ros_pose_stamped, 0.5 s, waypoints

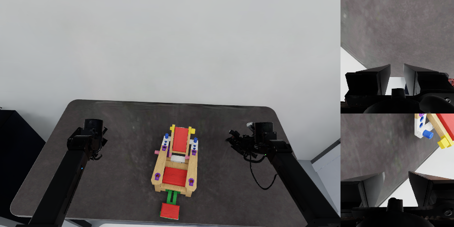R 381 -220 196, 52 43 -74, 30 72 63, 41. L 335 371 195, 44 33 -83, -85 45 -27, 21. Camera -55 41 886, 66 1 -75, 4 -100 2
right_pose: {position: {x: 0.3809, y: -0.2198, z: 0.1961}, orientation: {x: 0.237, y: 0.902, z: 0.293, w: 0.210}}
right_gripper: {position: 0.0406}
left_pose: {position: {x: 0.3346, y: 0.3711, z: 0.1953}, orientation: {x: -0.525, y: 0.801, z: 0.018, w: 0.287}}
left_gripper: {position: 0.0208}

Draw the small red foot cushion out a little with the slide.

right_pose: {position: {x: 0.3811, y: -0.2197, z: 0.1963}, orientation: {x: 0.237, y: 0.902, z: 0.293, w: 0.210}}
right_gripper: {position: 0.0408}
left_pose: {position: {x: 0.3499, y: 0.3953, z: 0.1831}, orientation: {x: -0.553, y: 0.776, z: 0.027, w: 0.302}}
left_gripper: {position: 0.0201}
